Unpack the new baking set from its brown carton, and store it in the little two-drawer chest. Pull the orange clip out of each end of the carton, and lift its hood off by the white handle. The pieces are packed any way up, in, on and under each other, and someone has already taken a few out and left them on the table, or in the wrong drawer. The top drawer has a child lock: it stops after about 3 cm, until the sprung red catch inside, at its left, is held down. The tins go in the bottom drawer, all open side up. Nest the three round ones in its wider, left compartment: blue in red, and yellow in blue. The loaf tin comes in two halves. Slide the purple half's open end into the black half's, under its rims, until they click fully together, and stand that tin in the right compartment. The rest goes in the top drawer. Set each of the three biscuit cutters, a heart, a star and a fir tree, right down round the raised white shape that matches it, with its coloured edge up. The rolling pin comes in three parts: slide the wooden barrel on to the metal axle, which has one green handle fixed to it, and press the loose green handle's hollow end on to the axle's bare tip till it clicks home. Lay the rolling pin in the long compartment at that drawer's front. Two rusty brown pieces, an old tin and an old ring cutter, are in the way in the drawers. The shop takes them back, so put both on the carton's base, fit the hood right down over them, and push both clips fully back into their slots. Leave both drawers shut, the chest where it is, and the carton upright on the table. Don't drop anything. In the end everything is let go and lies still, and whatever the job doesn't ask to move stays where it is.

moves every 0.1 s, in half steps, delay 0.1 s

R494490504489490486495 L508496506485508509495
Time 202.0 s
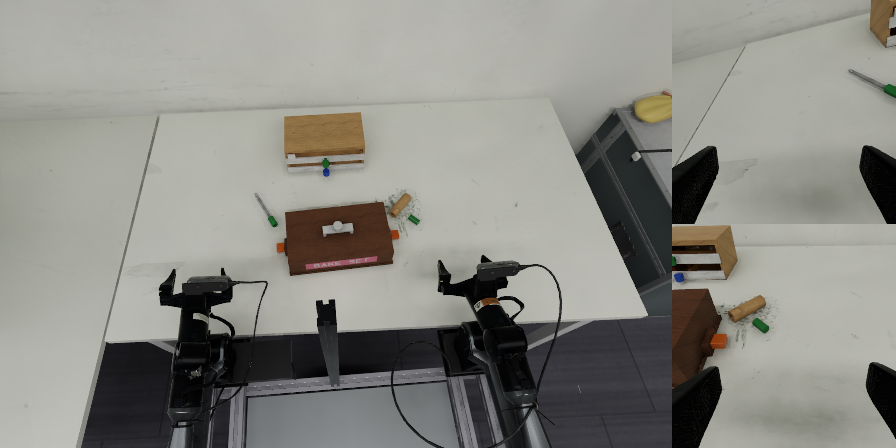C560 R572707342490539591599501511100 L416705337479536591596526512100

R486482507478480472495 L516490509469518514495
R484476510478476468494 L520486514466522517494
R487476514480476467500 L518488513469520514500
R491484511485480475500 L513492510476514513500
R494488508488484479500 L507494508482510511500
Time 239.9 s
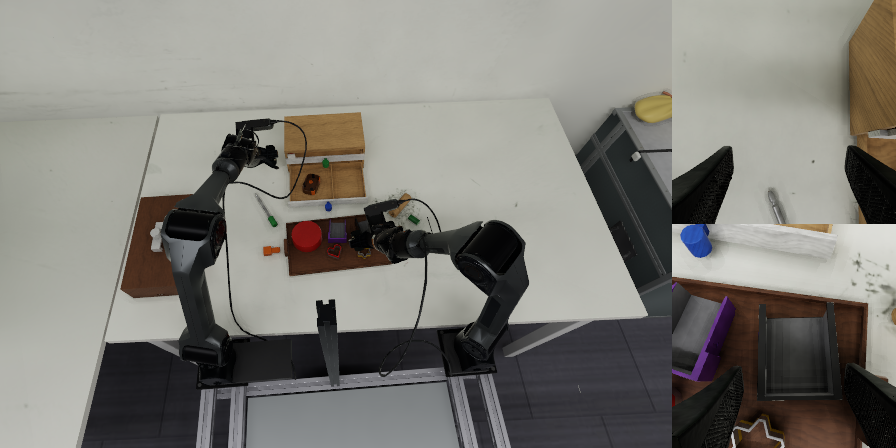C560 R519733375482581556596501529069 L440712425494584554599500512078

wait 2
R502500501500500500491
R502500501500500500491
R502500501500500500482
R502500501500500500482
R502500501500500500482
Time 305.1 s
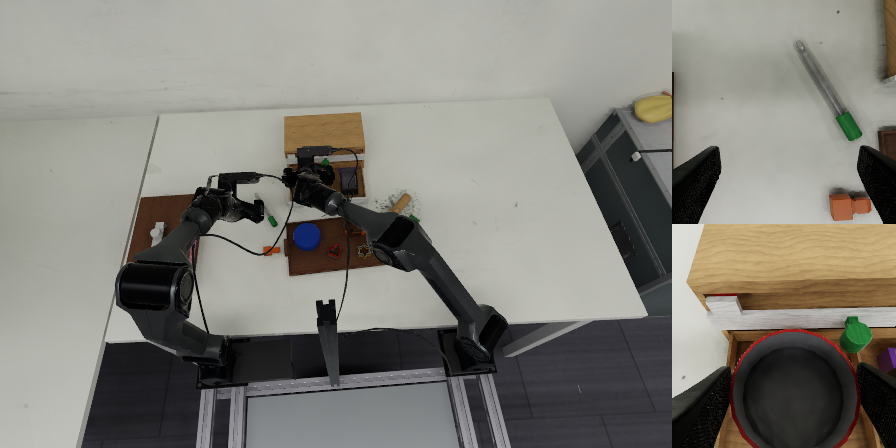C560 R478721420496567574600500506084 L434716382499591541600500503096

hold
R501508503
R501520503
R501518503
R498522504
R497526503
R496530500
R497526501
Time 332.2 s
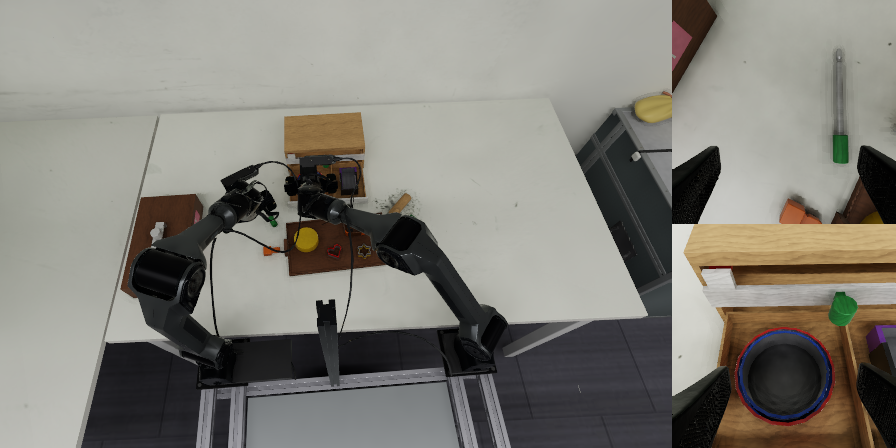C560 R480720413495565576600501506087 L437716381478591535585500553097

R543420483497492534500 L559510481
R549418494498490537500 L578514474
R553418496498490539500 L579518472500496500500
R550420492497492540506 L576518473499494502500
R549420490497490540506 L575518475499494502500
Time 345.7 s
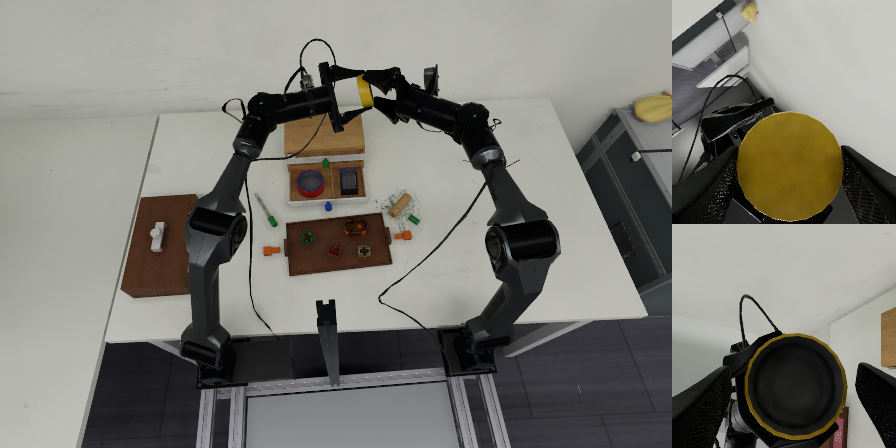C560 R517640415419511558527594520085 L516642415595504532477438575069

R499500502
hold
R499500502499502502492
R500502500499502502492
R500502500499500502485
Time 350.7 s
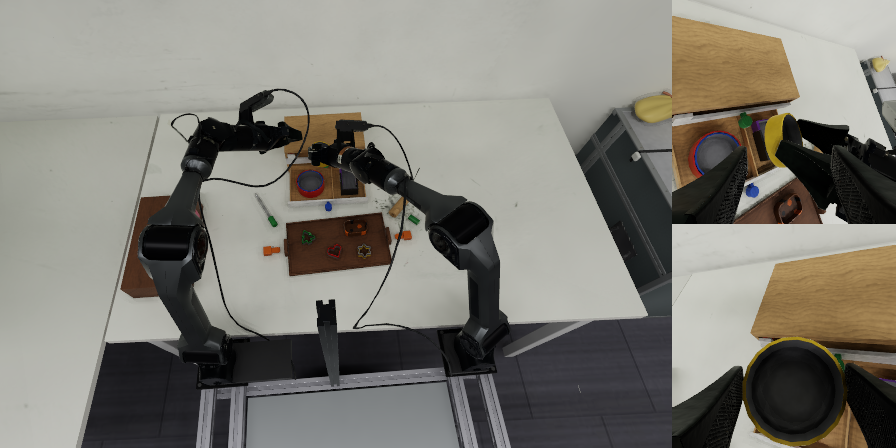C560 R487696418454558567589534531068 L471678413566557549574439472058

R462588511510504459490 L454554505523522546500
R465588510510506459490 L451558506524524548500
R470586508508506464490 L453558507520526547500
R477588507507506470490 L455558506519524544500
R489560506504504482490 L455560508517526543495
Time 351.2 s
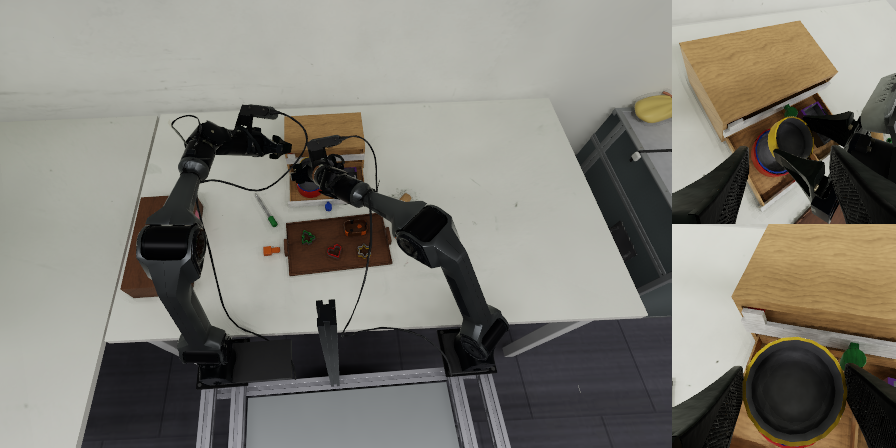C560 R478714419471564572594507532068 L463685414556566549581470449056

R499532506502502490490 L453564507517528545495
R506508507 L453564507514530546500
R507498508 L454564505514530546500
R508500506 L454562505513530543500
R508502506 L454562505511530543500
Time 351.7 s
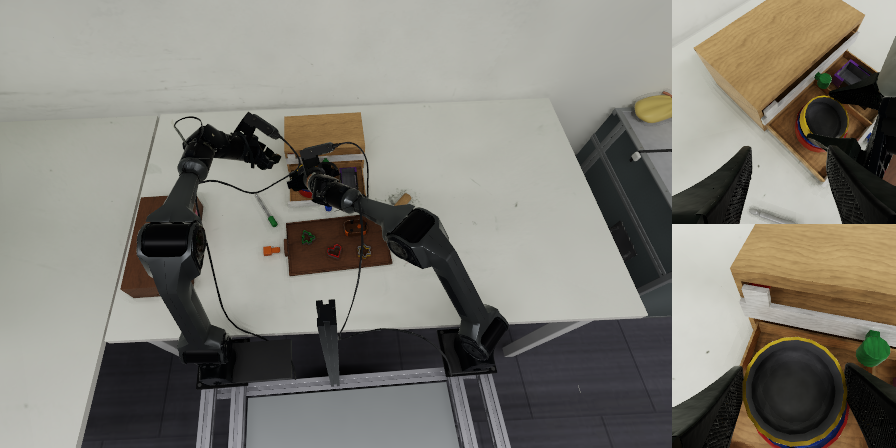C560 R476719418474564572595502532068 L455693414546574548572501431052

R506502505 L451564506510532544500
R506502505 L449568505510536549500
R505502504 L447570504510540549500
R504502502 L447570504510540551500
L462554502506526536500
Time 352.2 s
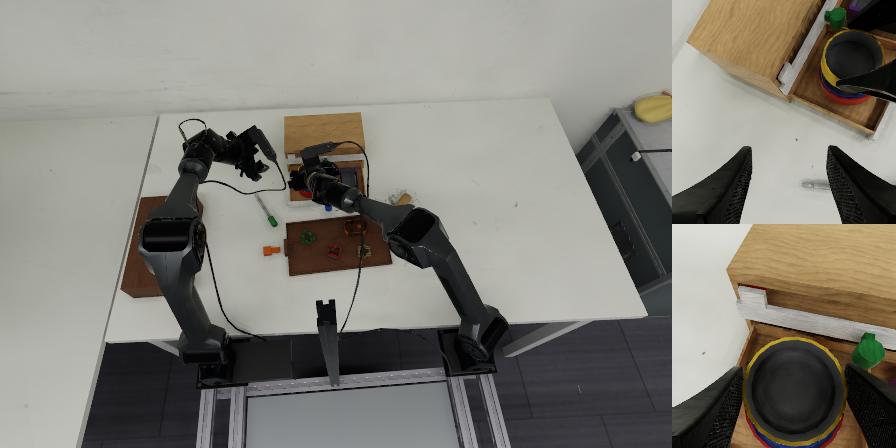C560 R477719419475564573595501532068 L446702415534582547548528417052

L478538501500514520500
L487526499497504507500
L491520500
L491520500
L494518499
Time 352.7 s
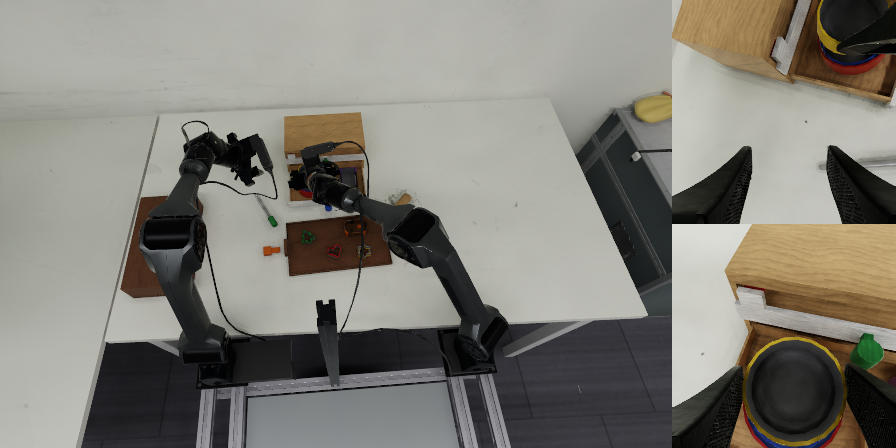C560 R477719419475564573595501532068 L443706416530584546536534413052

L496516500
L497508501
L498504499
hold
hold
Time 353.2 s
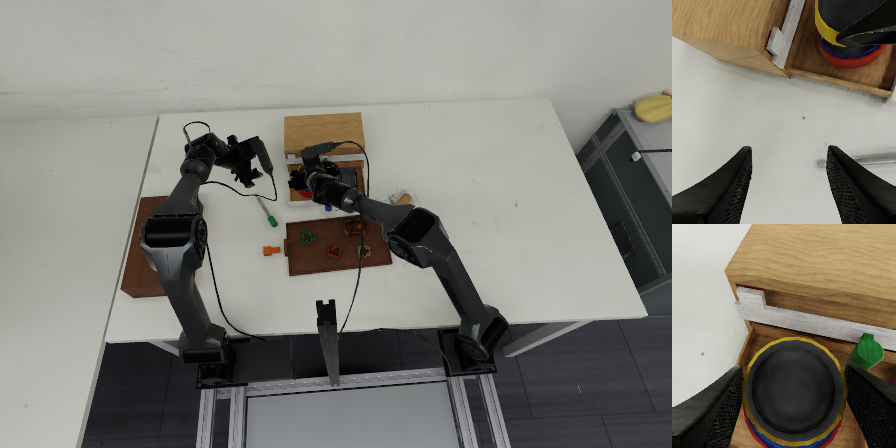C560 R477719419475564573595501532068 L442708415529585544536533413052

hold
R500510500
R500516500
R500522500
R498524499
R496516500
R494508499
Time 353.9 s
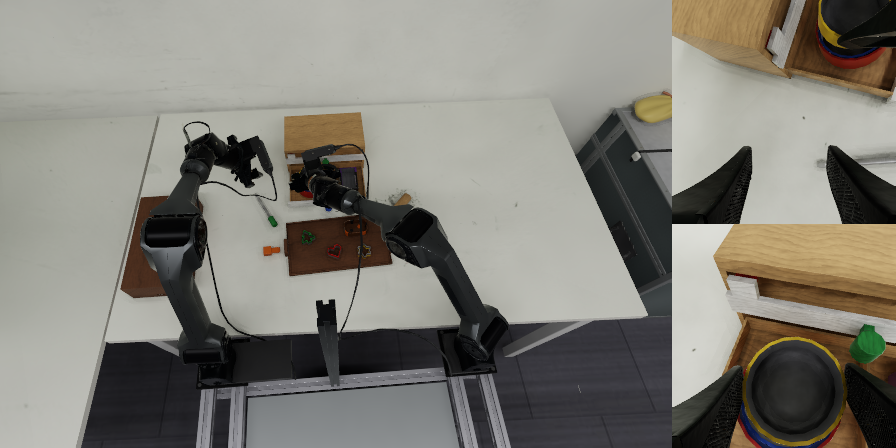C560 R478723419477565573595500530068 L442708415529585544536533413052

R495502496
R495500491
R497500488
R497498488
R495498487
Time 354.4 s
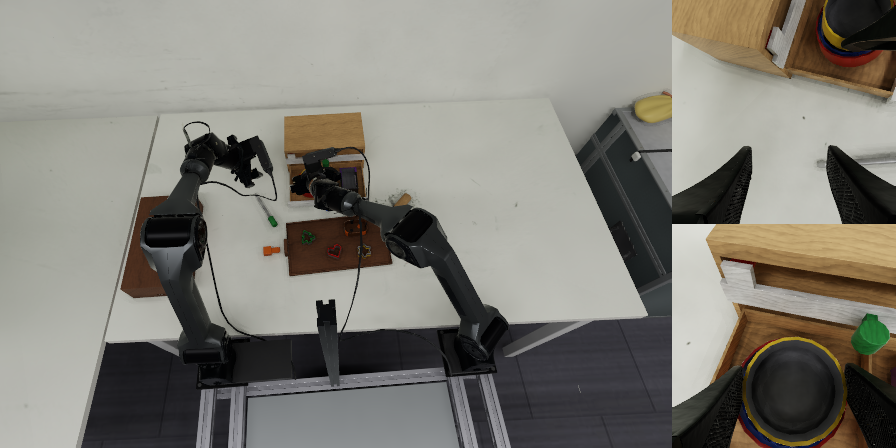C560 R479725418478565573595499530068 L442708415529585544536533413052

R492498488
R490498493493498501490
R488496497486498498490
R487496499478496494490
R491502500475498493490
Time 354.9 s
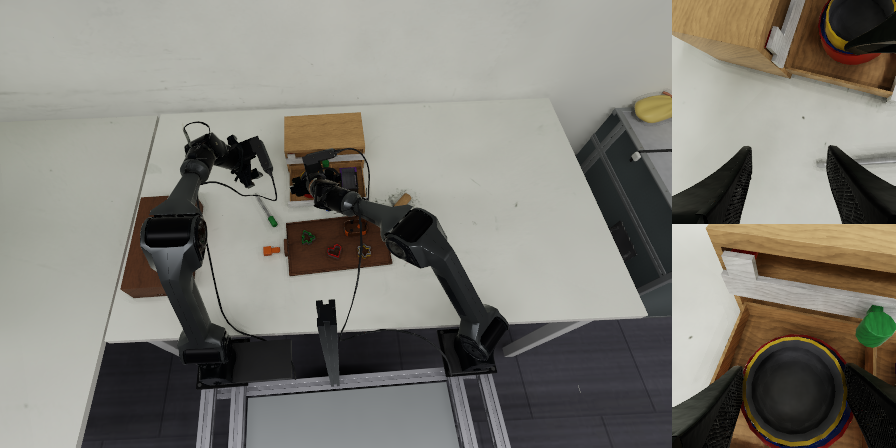C560 R478725417478569569595501530068 L442709415529585544536533413052

R496502500483498494490
R498502499490498498490
hold
R497496501
R497496501
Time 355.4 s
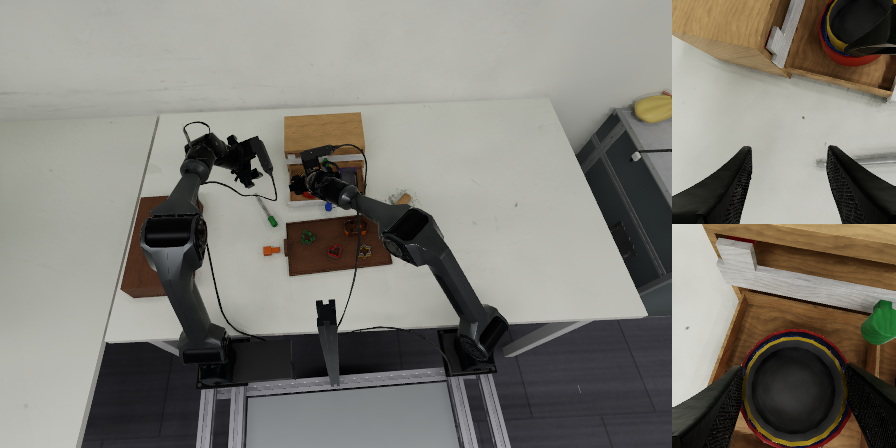C560 R478726417480575563595500530068 L442709415529585544536533413052

R497496501
R497496501
R497496501
R497496501
hold
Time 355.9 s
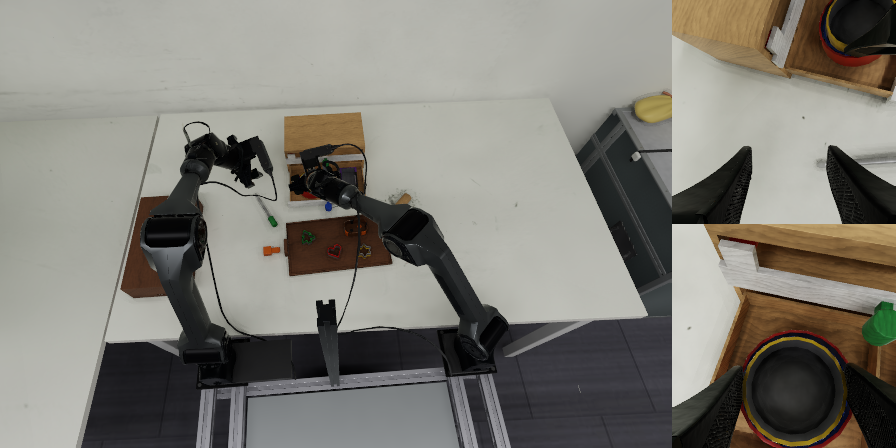C560 R478726417479575563595500531068 L442709415529585544536533413052

hold
hold
hold
R500500500500500500514
R500500500500500500513
R500500500500500500508
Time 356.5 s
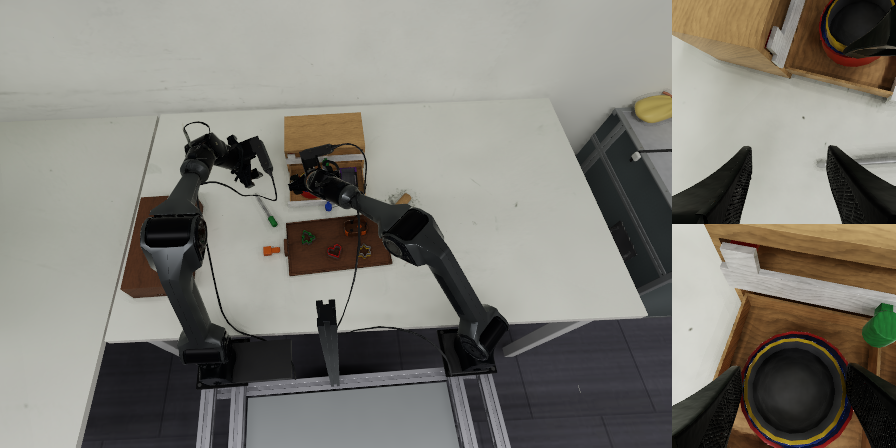C560 R478726417479575563595500531075 L442709415529585544536533413052

hold
hold
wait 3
R506484483
R511466467
R520460452498504499493
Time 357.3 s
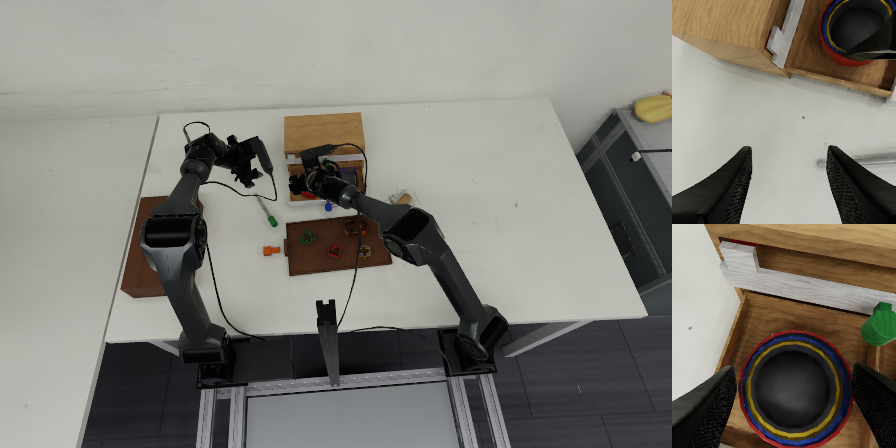C560 R479725416480576562595500531079 L442709415529585544536533413052

R523460445500508500493
R527482437497514501485
R534502436496520500485
R538516436494526499485
R540518437495528497485
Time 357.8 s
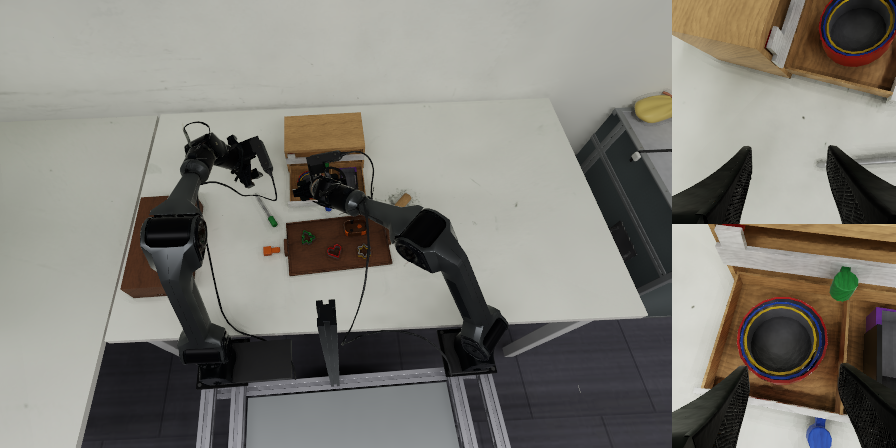C560 R485721405486577562598501521056 L442709415529585544536533413052

R543516436495528497485
R543516436495528497491
R532510455496518498500
R517502477500510500500
R507496490
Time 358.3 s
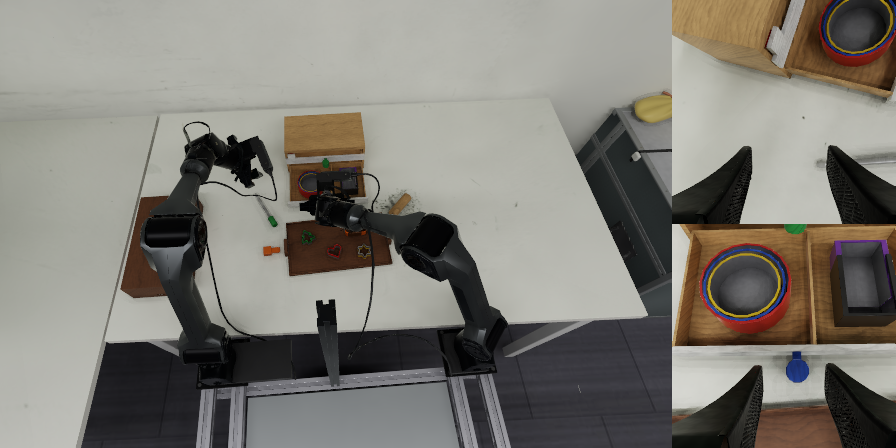C560 R490724395495579561600501506041 L442709415529585544536533413052

R504496495
R504496495
R504498495
R503498497
hold
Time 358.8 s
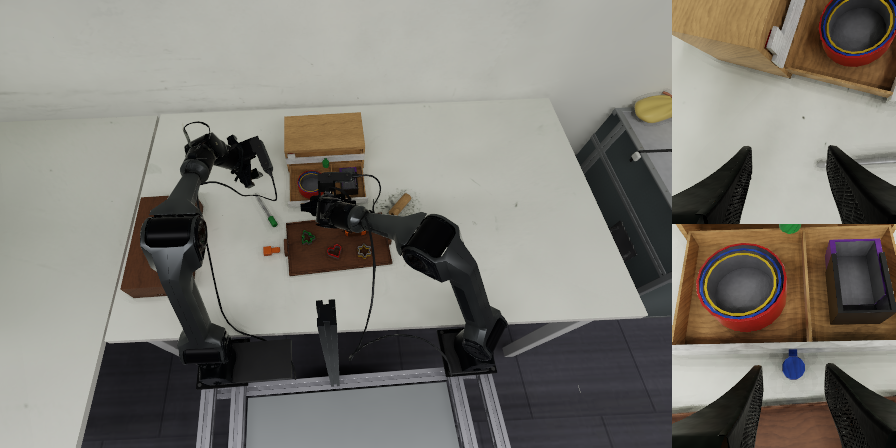C560 R491724395496579561600501506041 L442709415529585544536533413052

hold
hold
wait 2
R499522506
R500544513
R499562522499500497493
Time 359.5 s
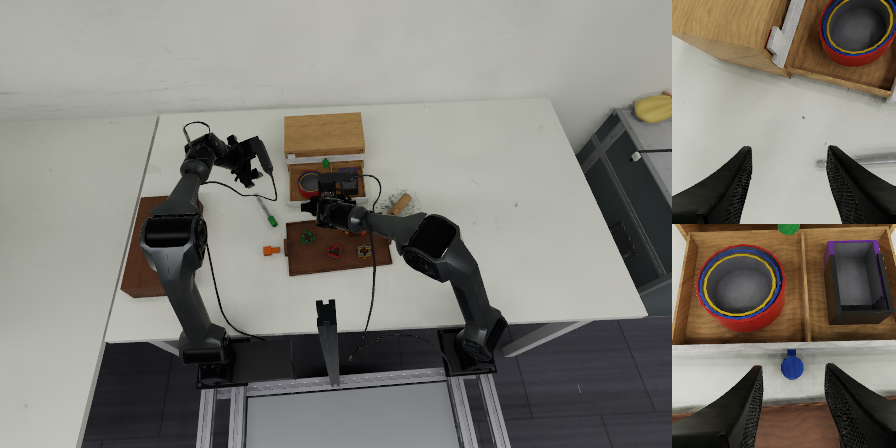C560 R491724395496578562600501505041 L442709415529585544536533413052

R497574525499500497493
R495552544
R490526564505500504500
R490506584513498506500
R490500592520498505500
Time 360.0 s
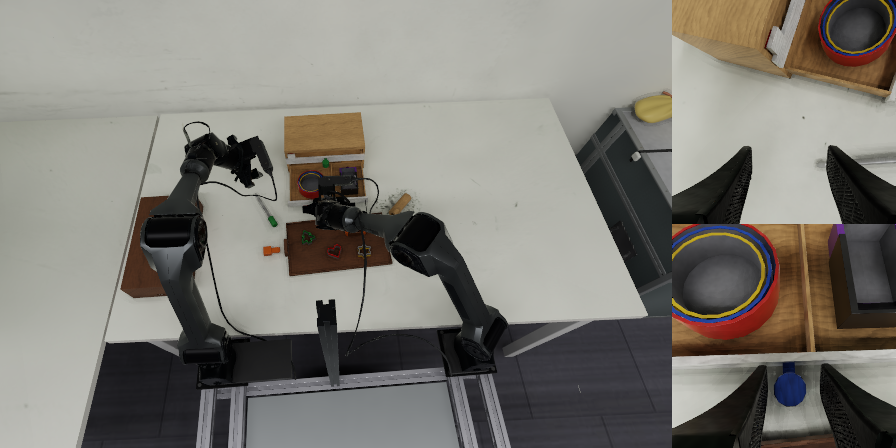C560 R492734401499578562600498504035 L442709415529585544536533413052

R489502581518496504500
R490502584520498505500
R490502584520498505500
R491502577518498504500
R492500569514498504500
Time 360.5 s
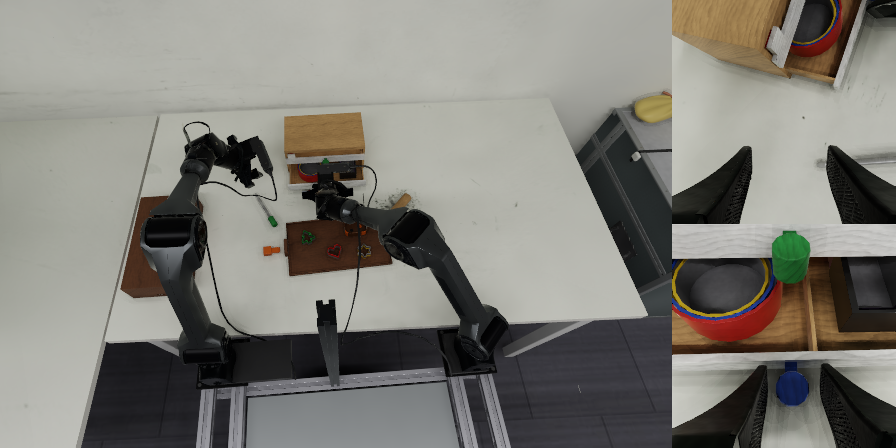C560 R491735416498569572600498504035 L442709415529585544536533413052

R495500559509498504500
R494502552507498503500
R495500544507498503500
R494500537
R497502531
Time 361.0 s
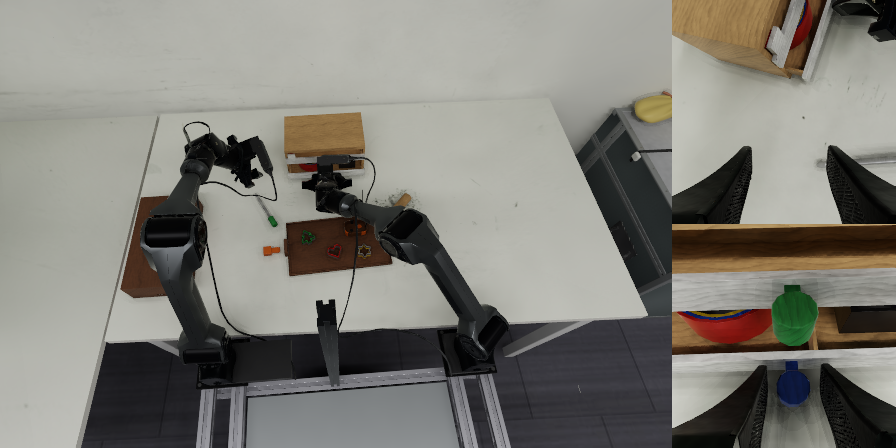C560 R490735426498565576600499503035 L442709415529585544536533413052

R497500530
R498500528
R496500527
R497500525
R498502519
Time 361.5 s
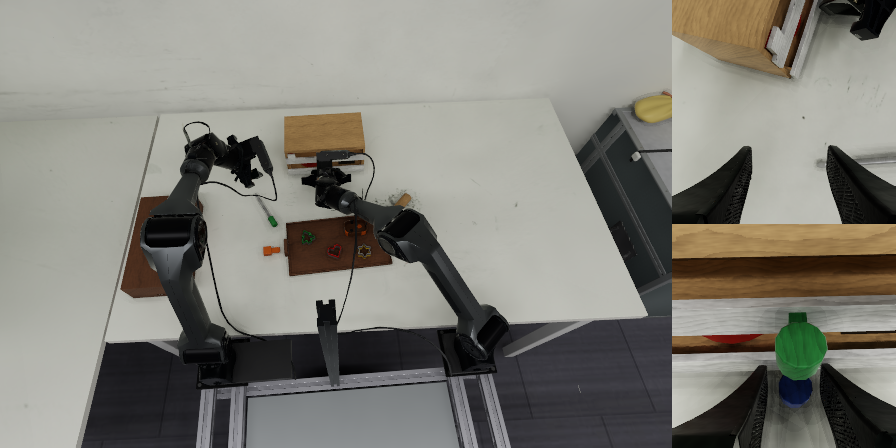C560 R489735430497564577600499505035 L442709415529585544536533413052

R500502513
R501502512
R502502510
R502502510
R502502510
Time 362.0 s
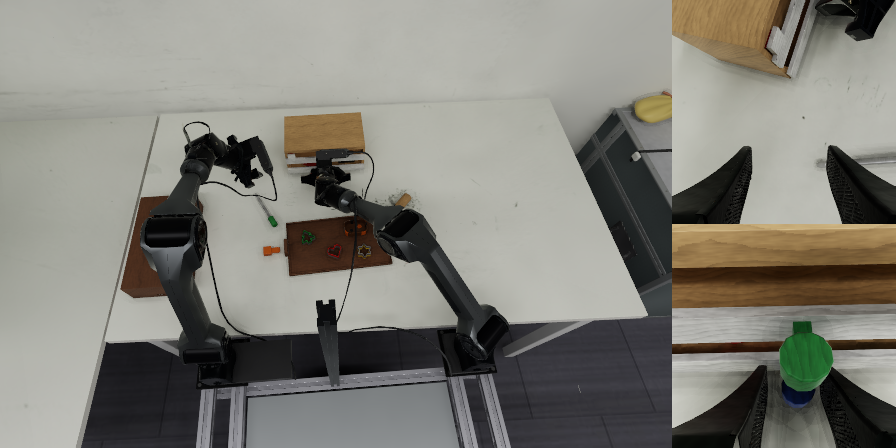C560 R489735431497564577600499505035 L442709415529585544536533413052

R502502510
R501502507
R502500505
R502502505
R502500505
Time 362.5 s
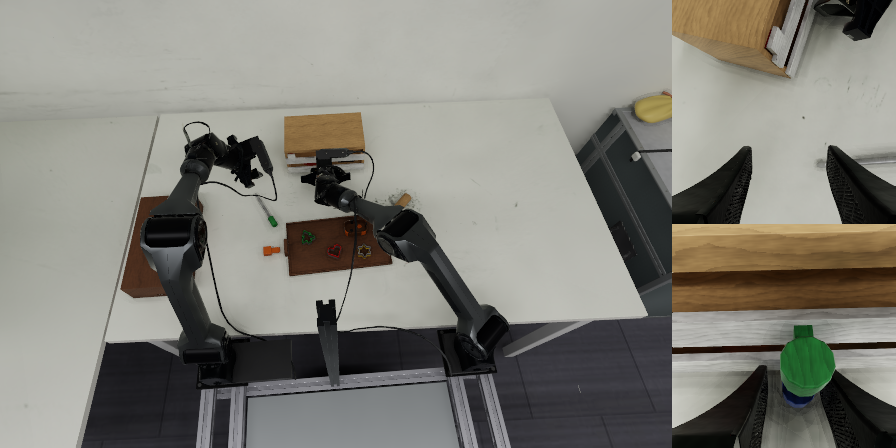C560 R489735431496565576600500505035 L442709415529585544536533413052

R502500505
R503500503
R503500503
R503500503
R503500503
R503500503
R503500503
R503500497500500500522 L524498515501510498492
R503500493500500500522 L547496531502520496492
R503484470500498500512 L565494541502530496485
R499462449 L576498540500534496485
R497444435 L580502537498536495485
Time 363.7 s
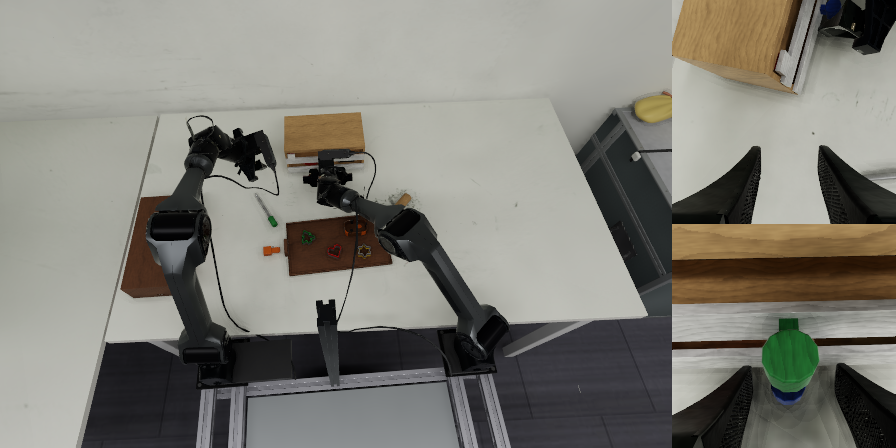C560 R492735430497565576600499504056 L449707422534583543527535410032

R489434429 L580502537498536495485
R481432441500498500496 L580502537498536495485
R483434455 L582500538498538495487
R489436466 L559504521497526497490
R496436470 L536506503497516497493
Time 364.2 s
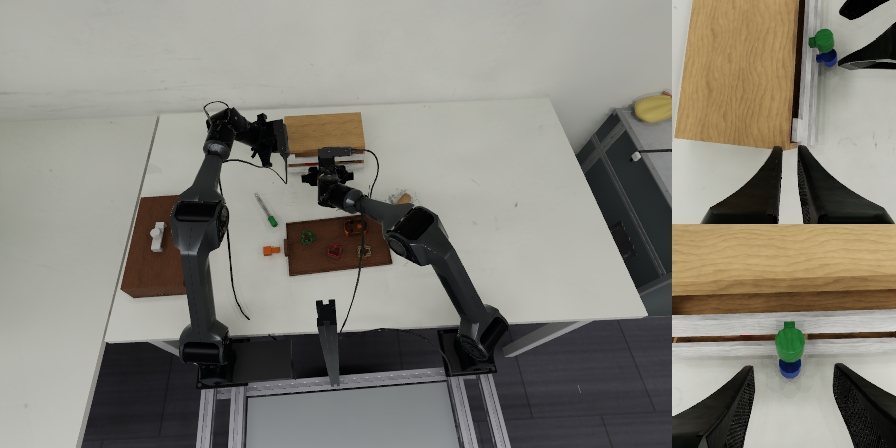C560 R490723423495564577600501506053 L461706430544582536510535407007

R495452473 L517508497496508498500
R491468476 L510504498498506499500
R490484478 L510504498
R490492478 L510506498
R490492478 L508506497
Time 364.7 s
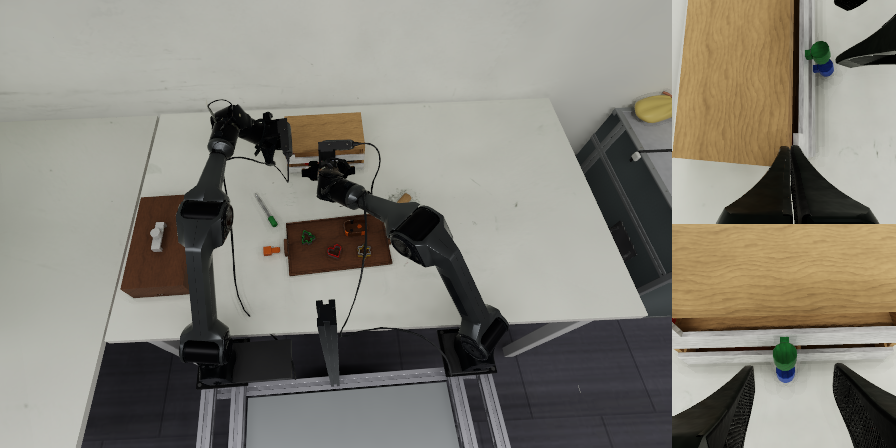C560 R491717423496564577600501505053 L463706430546582533506534406000

R489492477 L508504497
R491492481 L505500498
R495496487
R499502493
R502506496
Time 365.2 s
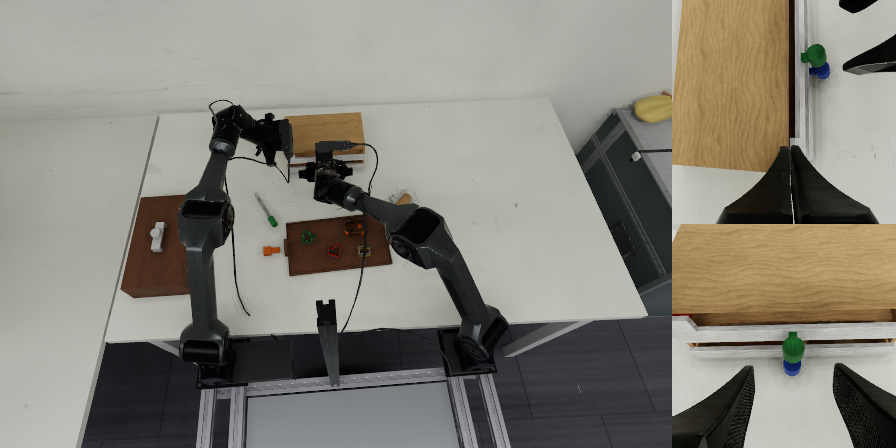C560 R489715420495564577600501505053 L464707430547582532505534406000

R503506499
R502504501
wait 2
R501514516502500501494
R500524529502500501494
R500528533502500501489
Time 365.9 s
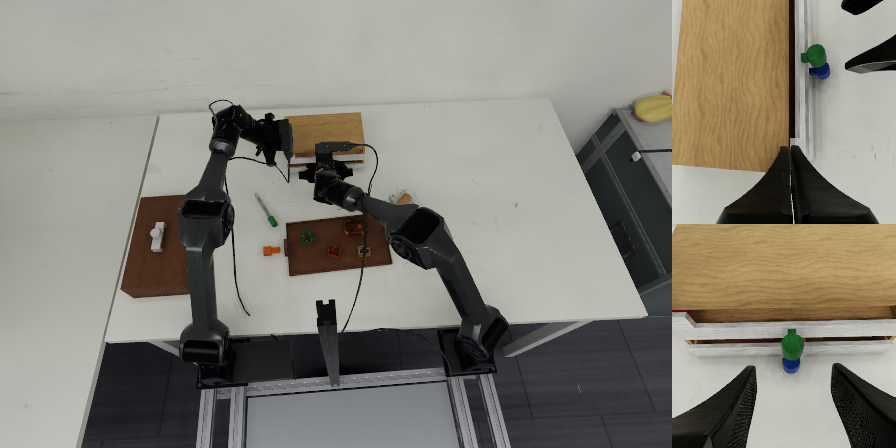C560 R490716420496565576600500505049 L464707430547582532505534406000

R501524536502500501488
R497518534501498503491
R492512532
R493508525
R493508521
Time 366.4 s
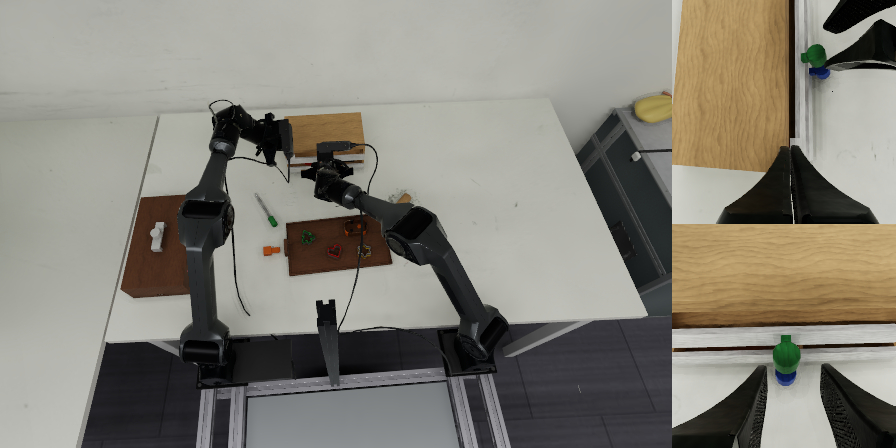C560 R491721425498565576600499504036 L464707430547582532505534406000

R493508521
R492508523
R494510523
R494508522
R495504515
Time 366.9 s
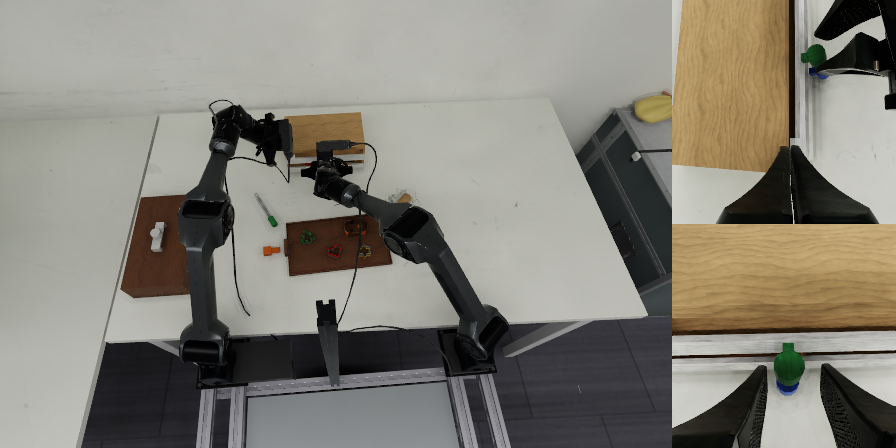C560 R490724428498565576600499504036 L464707430547582532505534406000

R494500513
R493498510
R495498511
R496498509503498503494
R496498509503498503494
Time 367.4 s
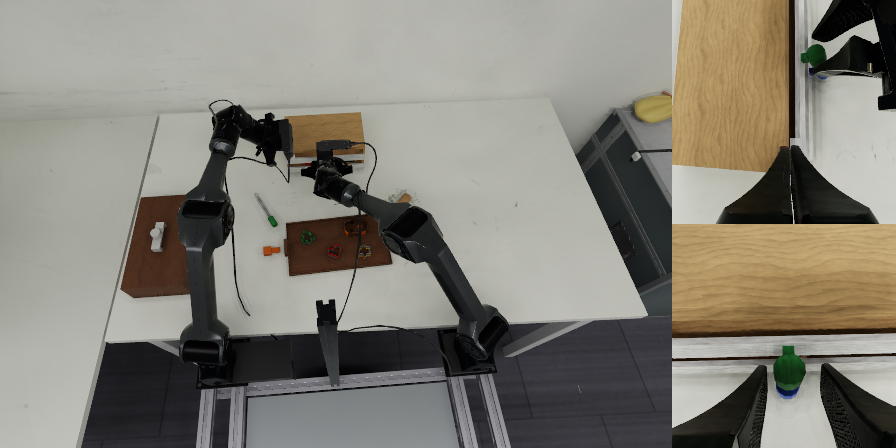C560 R490724429497565576600499505033 L464707430547582532505534406000

R497498507503500503488
R497498505504500502488
R498498504502500501488
R501498503502500501489
R502498501500500500494
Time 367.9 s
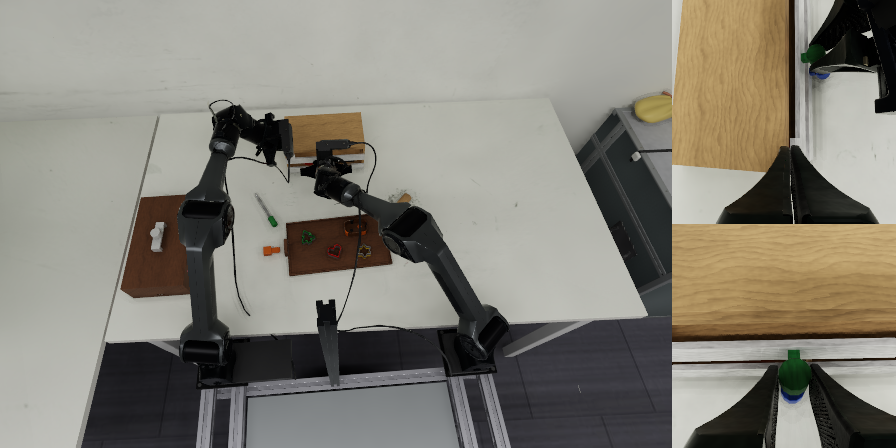C560 R489724429496565576600500505020 L464707430547582532505534406000

R502500501500502500494
R502498501500500500494
R502498501500500500504
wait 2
R503500488
R504500478
R503502470498500499500
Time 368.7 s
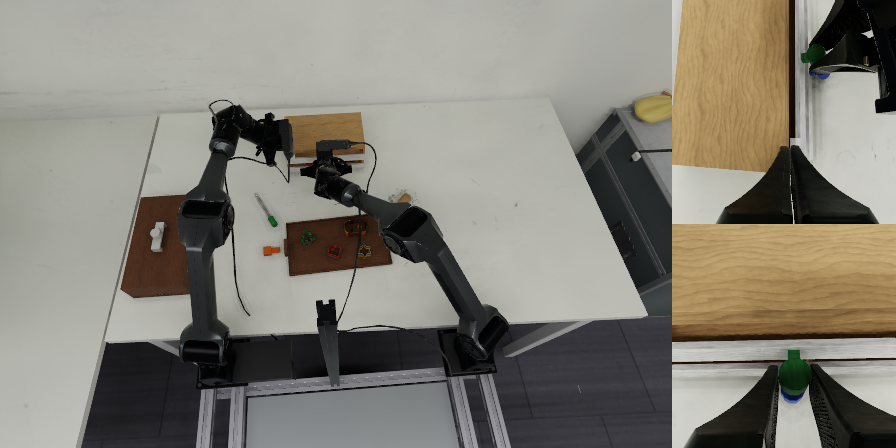C560 R489724429496564576600500506020 L464707430547582532505534406000

R503502475
R504500478
R504502478496502500500
R503502475
R504502473
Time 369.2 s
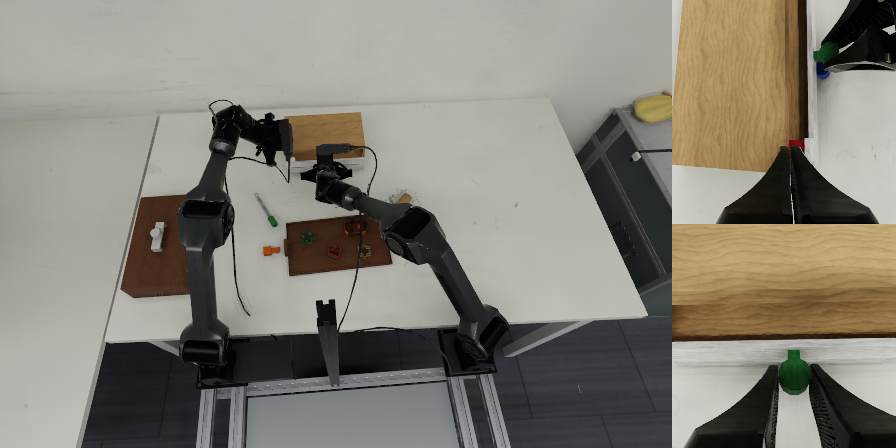C560 R490724426495565576600500506020 L464707430547582532505534406000

R504502471494502499500
R503502475
R502500481
R500500485
R500500485
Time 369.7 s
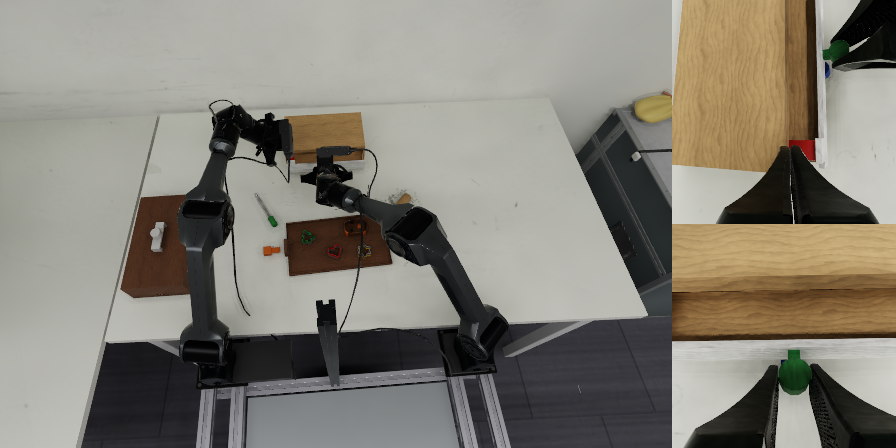C560 R490724423495565576600500506020 L464707430547582532505534406000

R500500487
R501500487
R501500489
R502500492
R501500494
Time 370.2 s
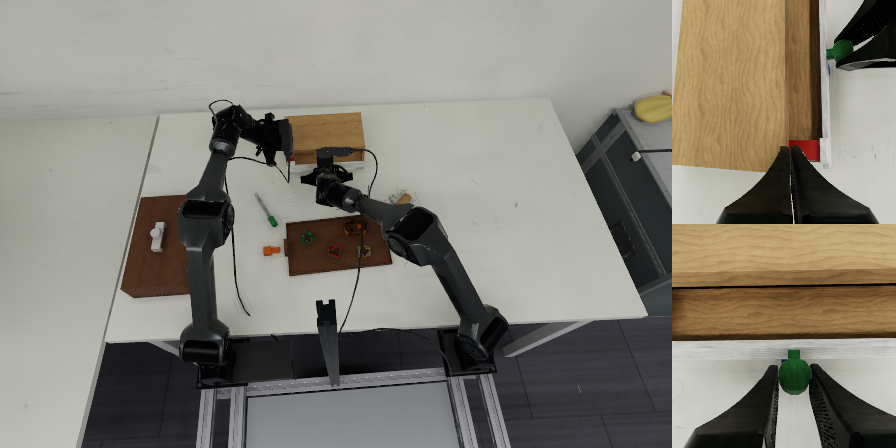C560 R490724422495566575600500506020 L464707430547582532505534406000

hold
hold
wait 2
L500524500
L500544500
L500542500
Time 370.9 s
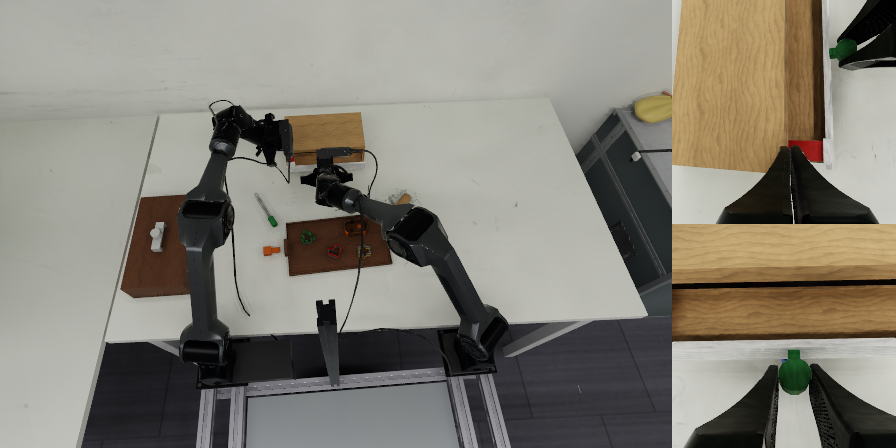C560 R490724422496567574600500506020 L464708430547582532505534406000

L499540502
L501536503
L501530503
L500532500
L500532500
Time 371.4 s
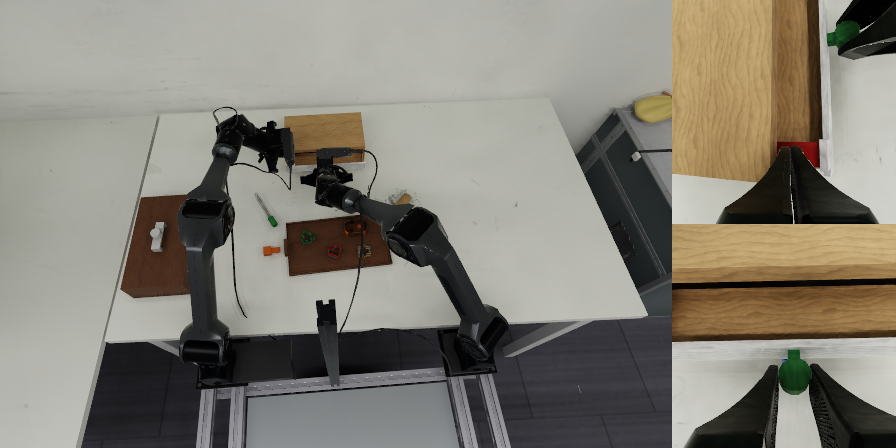C560 R490724422496567574600500505020 L465715430547582532505534406000

L498534499
L498526499
L498520499
L497518497
R500500496 L498520490
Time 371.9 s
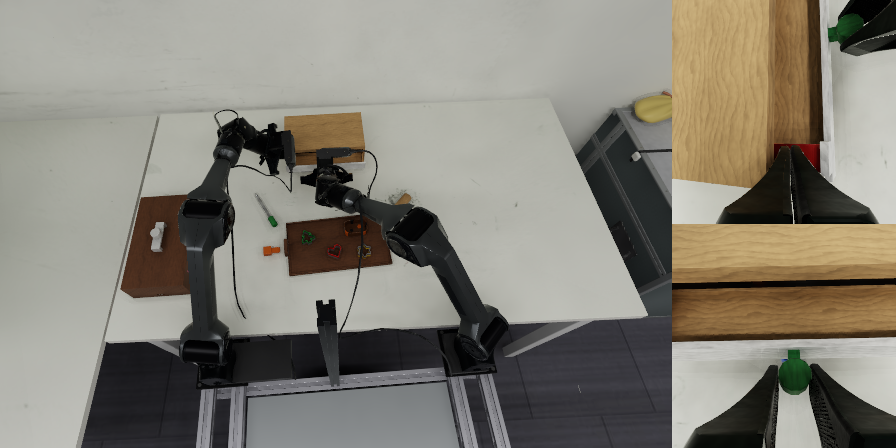C560 R490724422496567574600500505020 L465717431547582533505535407000

R501500489 L498520486
R501500489 L498516486
R501500487 L498512490
R500502487 L497512492
R501500489 L496512494
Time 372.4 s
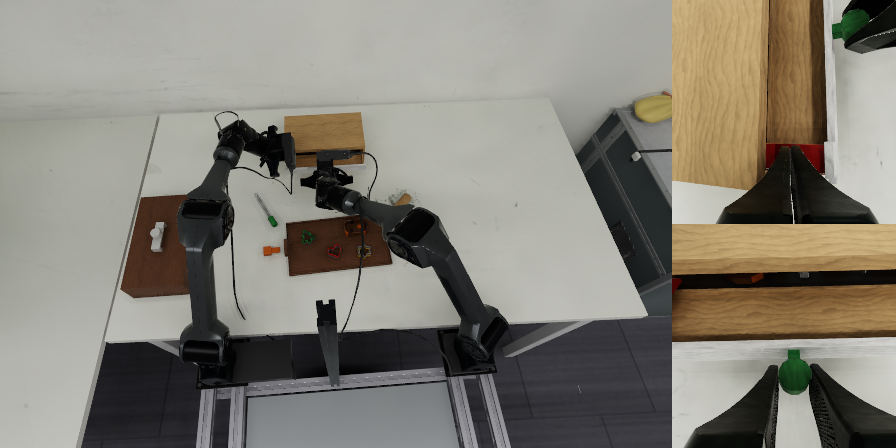C560 R490724419496567574600500505020 L465718430547582533505535406000

R500500496 L498510495
L498510495
L498508495
L498508495
L498506495
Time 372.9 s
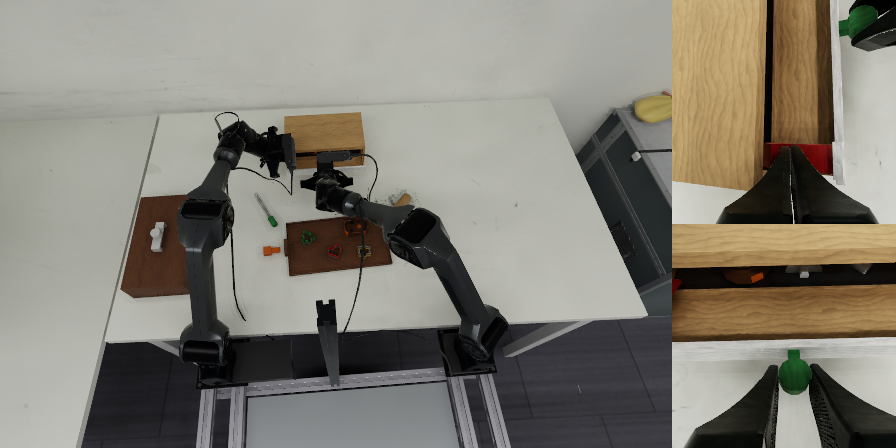C560 R490724418496567574600500505020 L465718429547582533505535406000

L497506497
L497506497
L499506497
L498506499
L498504499
L498504499
L498504499
L498504499
L498504499
L500504500
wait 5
L496474494498500499508
L496444489500500500508
L497442488500500500507
R502502477496500498500 L479430479503500499525
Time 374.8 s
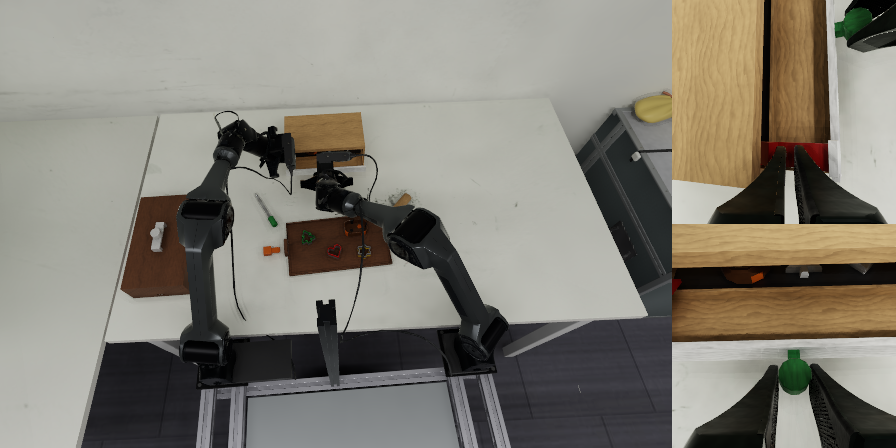C560 R490724418496567574600500505020 L465717427546583530505532405006

R503502455494500499500 L458420476505500498525
R502502448494500499500 L452422476508500497513
R503504442494500499500 L466436489510500498500
R503504440494500499500 L487450499510500498500
R503504442494500499500 L501458503511500496500
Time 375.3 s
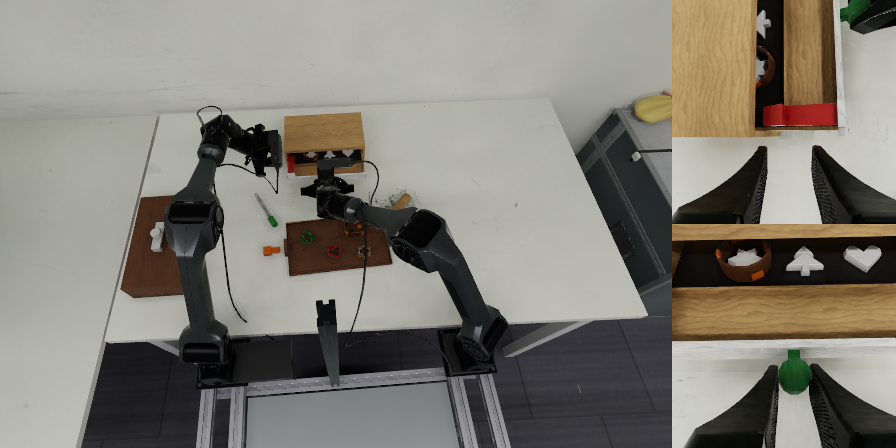C560 R490724409495569572600500506020 L456711423546584529505530405030

R501502459 L507460503511500496500
R501502465 L506462505511500496500
R502502468496502500500 L507460508511500496500
R503502466 L506464507509500495500
R501502470 L504476506508500497500
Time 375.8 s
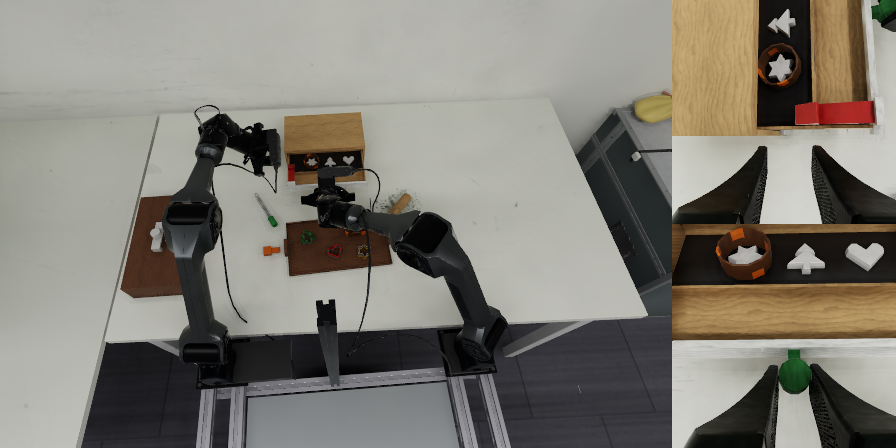C560 R491724403495570571600500507020 L457708423547583530505531405030

R503502470496502498500 L502484505
R502502472 L502492505
R502502472496502500500 L500498504
R502502472 L498500504
R501502478
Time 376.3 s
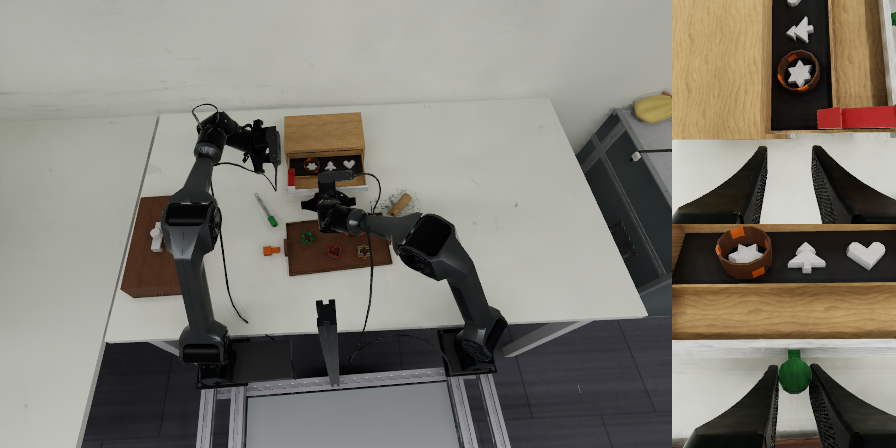C560 R491724399495571570600500507020 L457706423547582532505534406030

R500502485
R501502489
R501502489
R501502489
R501502489
R500502491
R501502494
